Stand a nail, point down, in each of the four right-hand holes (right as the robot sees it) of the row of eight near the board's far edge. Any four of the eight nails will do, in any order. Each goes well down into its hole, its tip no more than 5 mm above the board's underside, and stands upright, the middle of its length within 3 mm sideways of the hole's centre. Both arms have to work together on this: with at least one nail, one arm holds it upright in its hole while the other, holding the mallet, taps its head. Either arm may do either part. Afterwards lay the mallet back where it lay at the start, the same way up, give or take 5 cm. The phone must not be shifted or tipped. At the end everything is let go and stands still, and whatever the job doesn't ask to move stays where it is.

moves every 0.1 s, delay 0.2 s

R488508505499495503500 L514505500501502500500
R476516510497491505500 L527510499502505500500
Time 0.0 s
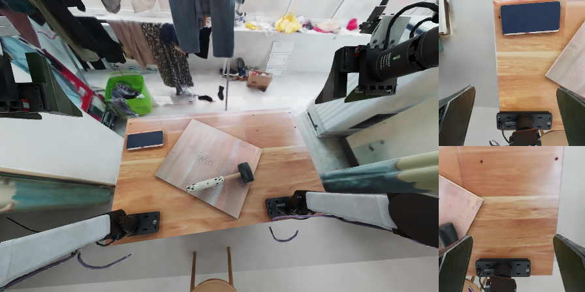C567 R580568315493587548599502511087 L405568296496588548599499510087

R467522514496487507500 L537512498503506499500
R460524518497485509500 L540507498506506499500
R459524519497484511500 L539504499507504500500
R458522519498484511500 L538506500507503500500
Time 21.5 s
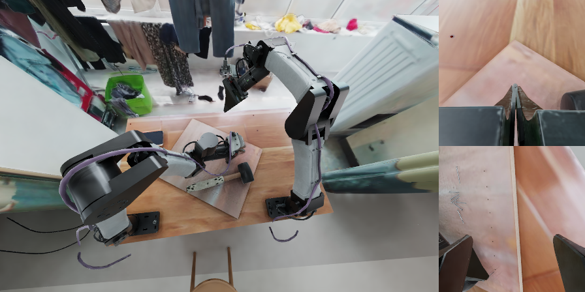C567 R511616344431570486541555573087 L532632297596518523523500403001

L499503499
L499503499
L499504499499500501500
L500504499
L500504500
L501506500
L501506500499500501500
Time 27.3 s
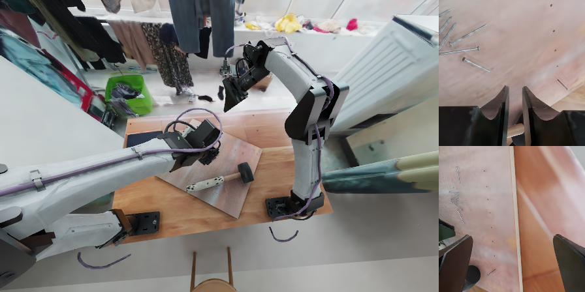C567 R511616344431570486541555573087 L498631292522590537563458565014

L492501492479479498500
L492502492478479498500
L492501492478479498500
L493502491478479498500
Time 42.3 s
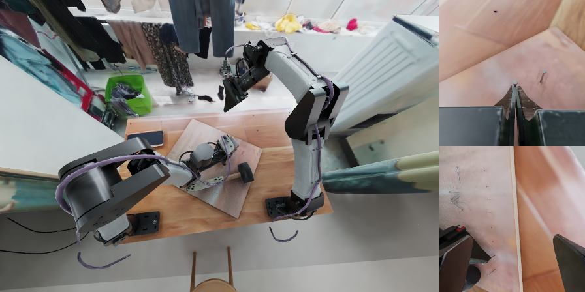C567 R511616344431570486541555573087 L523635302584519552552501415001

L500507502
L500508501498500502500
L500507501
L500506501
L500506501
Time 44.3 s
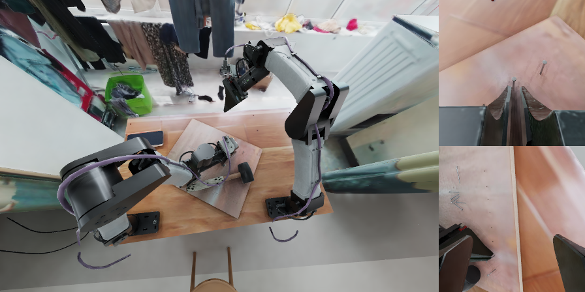C567 R511616344431570486541555573087 L522638300583524550552500414009

L470488502496487520500
L469496501493488522500
L470496502492488523500
L472492503491490522500
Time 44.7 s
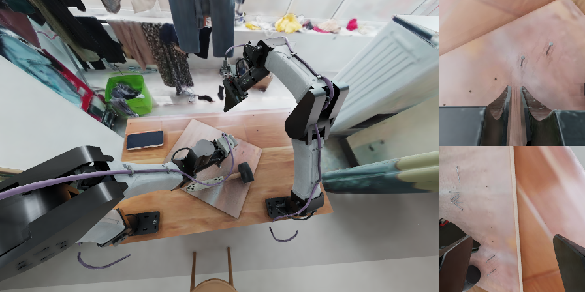C567 R511616344431570486541555573087 L514635298574541553558502418009

L472490503490490521500
L472490501489491521500
L471491499488492521500
L471491498487493520500
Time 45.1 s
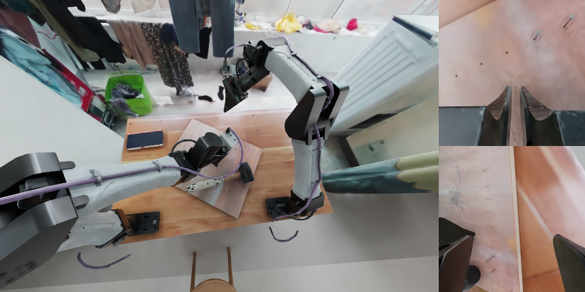C567 R511616344431570486541555573087 L508636297559563550562505422009

L470491499486493520500
L470493499485493520500
L471498497484494521500
L471504493482496523500
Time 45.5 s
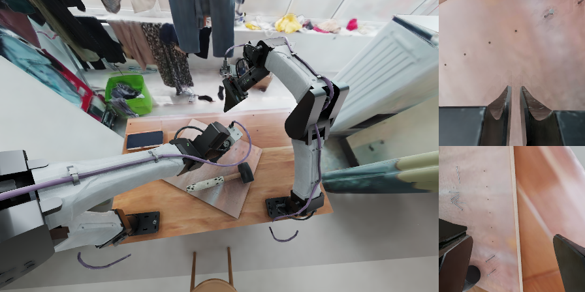C567 R511616344431570486541555573087 L504633297545579542563505423009

L471506491481497523500
L473504490481497523500
L473502490481498522500
L475501489480499521500
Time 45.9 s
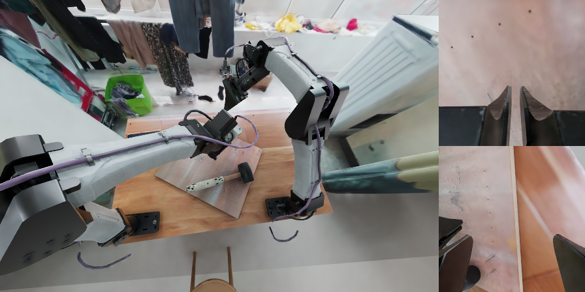C567 R511616344431570486541555573087 L499633297527592528565505424009

L475501488479500521500
L475502487479501522500
L475502486479502522500
L476502485483502518500
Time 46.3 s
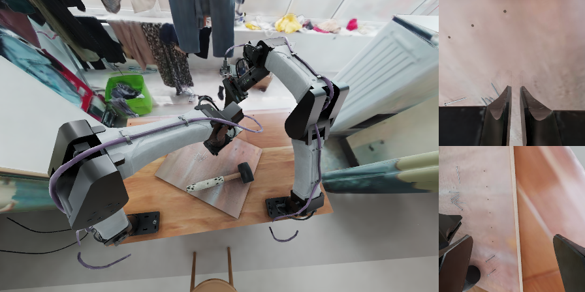C567 R511616344431570486541555573087 L497635297510599512566502425009

L476502486488502513500
L478501487492502509500
L483501492495502506500
L485504494496501505500
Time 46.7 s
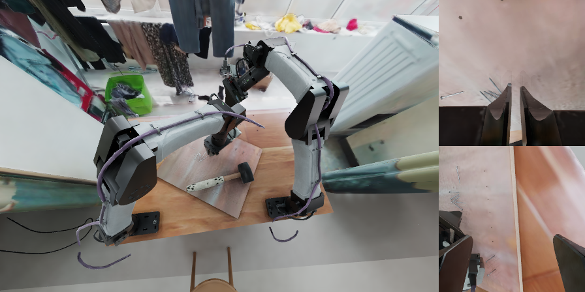C567 R511616344431570486541555573087 L494637295496600498565501424009

L485504495496501505500
L486504494496501505500
L486503495496501505500
L487503494496501505500
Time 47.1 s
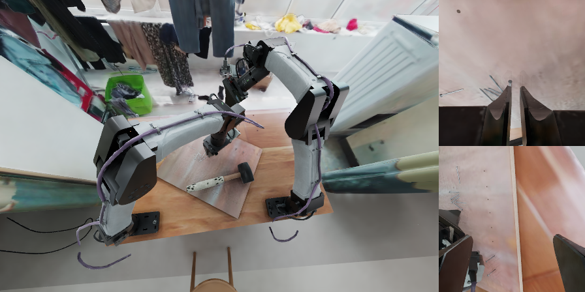C567 R511616344431570486541555573087 L493637295496600497565500424009

L487503494497501505500
L487503494497501505500
L488502495497501505500
L491500497498501503500
L495500499
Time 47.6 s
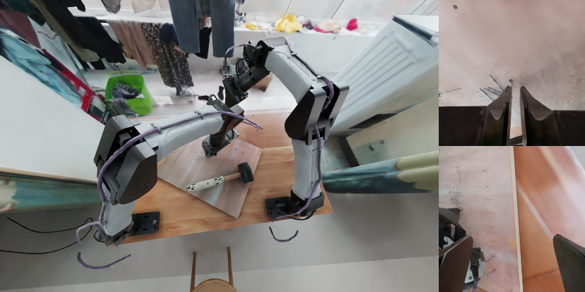C567 R511616344431570486541555573087 L491638293493600494564500423009

L497500500
hold
hold
hold
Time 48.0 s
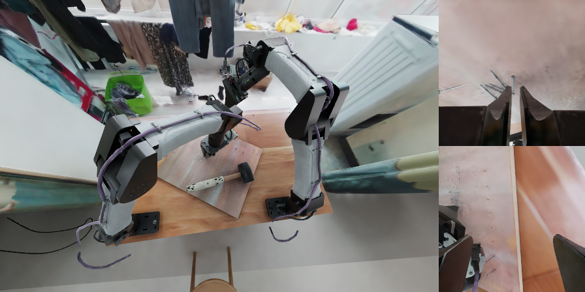C567 R511616344431570486541555573087 L490638293492599493564499423009

hold
L500500502
L500501502
L499502502500499501500
L499504502
L499503502
L500503502
L500502502
L500502502
L500502502
L500502502
L500502502
L501500502
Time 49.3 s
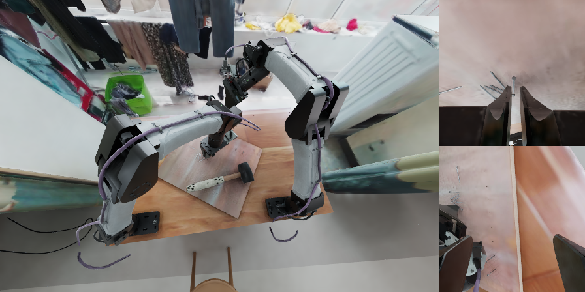C567 R511616344431570486541555573087 L489639293491599492564499423009

L501499502
L502499501
L502499501
L502499501
L502499501
L503500502
L503500503
L502503502500500500500
L500506500499500501500
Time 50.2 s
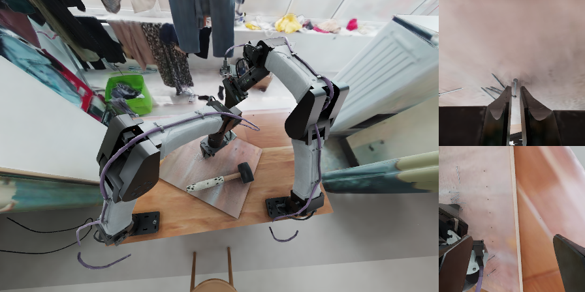C567 R511616344431570486541555573087 L489640293491599492564500423009

L500506499
L500504500
hold
hold
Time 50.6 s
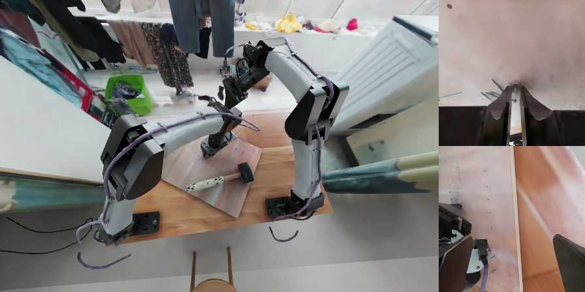C567 R511616344431570486541555573087 L489641293490599491564500423009

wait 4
L501501501500500500491
L501501501500500500491
hold
L500500500
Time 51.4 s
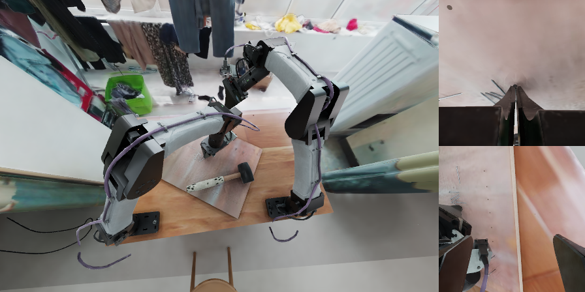C567 R511616344431570486541555573087 L489641293490599491564500423001

L501496501501500499500
L502492502502500498500
L504485503504500496500
L505477504505500495500
L505478504505500495500
L505478504505500495500
L505478504505500495500
L505478504505500495500
L505478504505500495500
L504480504505500495500
L503487502503500497500
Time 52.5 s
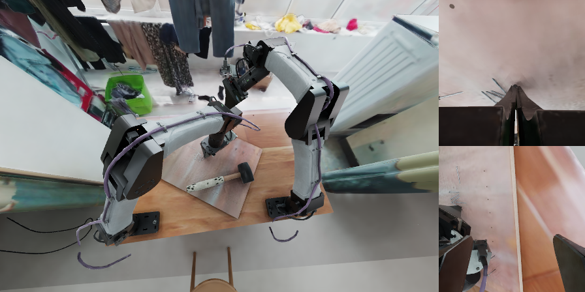C567 R511616344431570486541555573087 L490640294491599492564500423001

L501496501
L500503500
L500504499
L500504499
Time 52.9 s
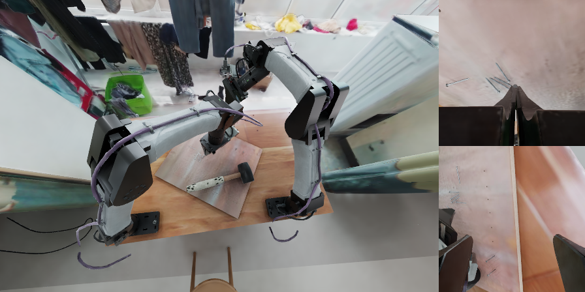C567 R511616344431570486541555573087 L491634295495600496564500423001

L500504499
L500504499
L500504499
L500504499
L500504499
L499504500
L500499500505501495500
L501494499510502490500
L502488499515504484500
L509476506520505479500
L516472513523506476500
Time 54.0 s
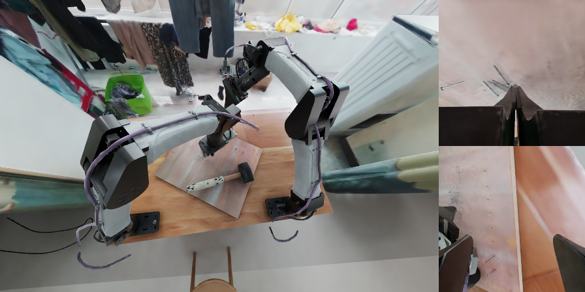C567 R511616344431570486541555573087 L488637292496600497564501423001

L520476515523507475500
L521481514522508476500
L522482513522508477500
L526480515522509476500
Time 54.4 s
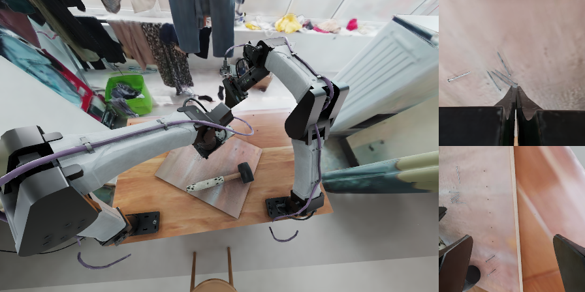C567 R511616344431570486541555573087 L488631293514598515563503422001

L529478515523509475500
L531477516523510474500
L533476515523511473500
L536474516523512472500
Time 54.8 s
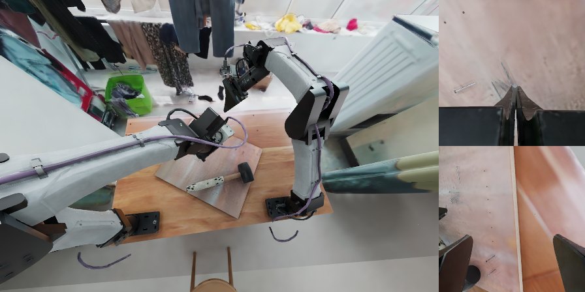C567 R511616344431570486541555573087 L490630295532589532560507420001

L538472517523512472500
L540470519523513471500
L541468520524513471500
L541467520524513470500
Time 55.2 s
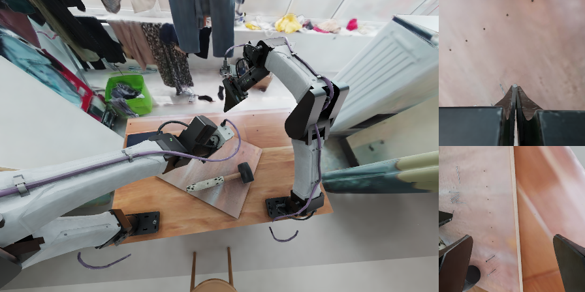C567 R511616344431570486541555573087 L496630297549577541556509417001

L542465520524513469500
L542465521524513469500
L541468522523513470500
L539473520521513470500
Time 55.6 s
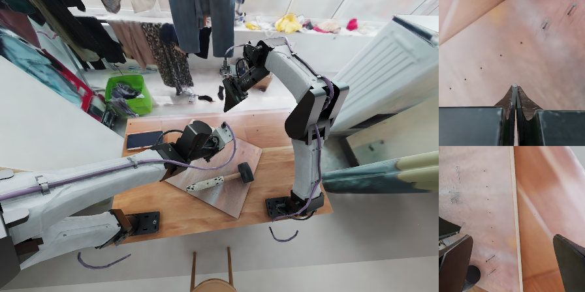C567 R511616344431570486541555573087 L505627301568556547551510414001

L537472518519513469500
L529474511513510468500
L520476503506506468500
L512481497504505475500
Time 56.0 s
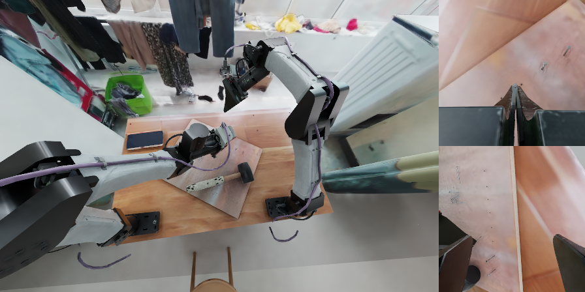C567 R511616344431570486541555573087 L513629306580539546547509412001

L508484496505504481500
L506486496506504486500
L504489496507503489500
L502491496506503491500
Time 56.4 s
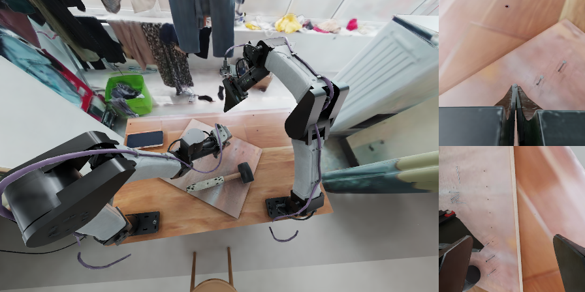C567 R511616344431570486541555573087 L516630306586524545547500411001

L502491496506503493500
L501491498505503494500
L499492499505503495500
L498494499504502495500
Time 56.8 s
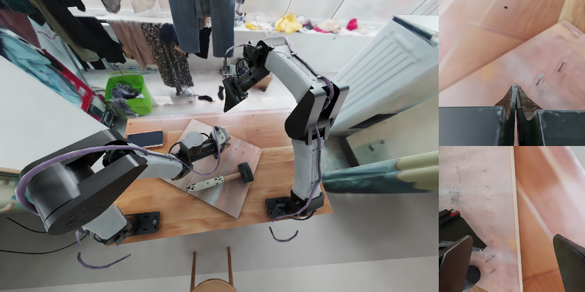C567 R511616344431570486541555573087 L516632306586522545547500412001

L498494499504502496500
L499492498504502495500
L499492498504502496500
L499492498504502496500
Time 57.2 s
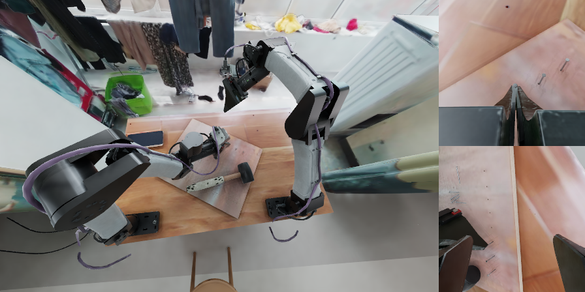C567 R511616344431570486541555573087 L515633307586522546547500412001

L499493498503502496500
L498492498503502496500
L499492498503502496500
L501492498503502497500
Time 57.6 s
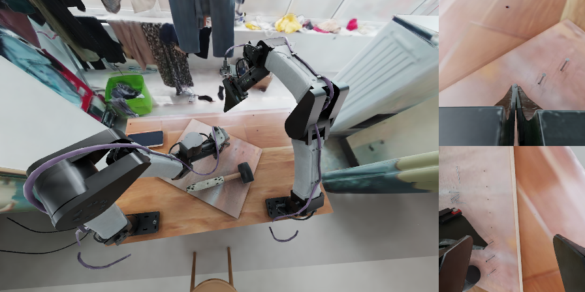C567 R511616344431570486541555573087 L515633306586521546547500412001

L502493499503502497500
L502494500502501498500
L501497500
hold
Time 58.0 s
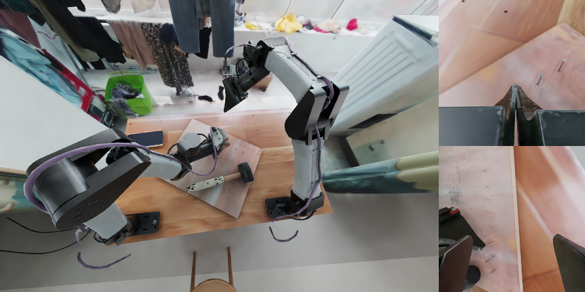C567 R511616344431570486541555573087 L515631306588517545545501411001

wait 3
L500503499
L501506497499501501500
L501506498
L502504498
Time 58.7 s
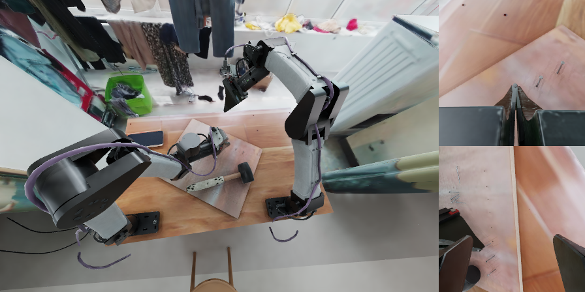C567 R511616344431570486541555573087 L515631306588517545545501411001

L502502499
L502501499
L502500499
L502501499
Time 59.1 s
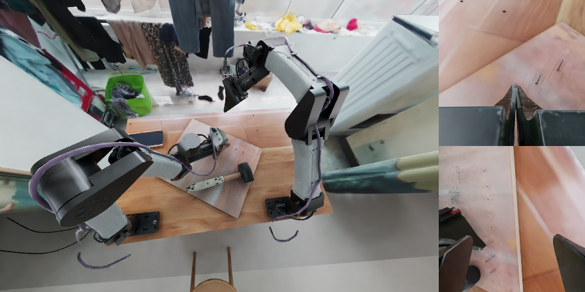C567 R511616344431570486541555573087 L515632306588518544545500411001

L502500499
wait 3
L501500501
L501501501
L501502501
L501502501500500501500
L501503501
L501504501499500501500
L501506502
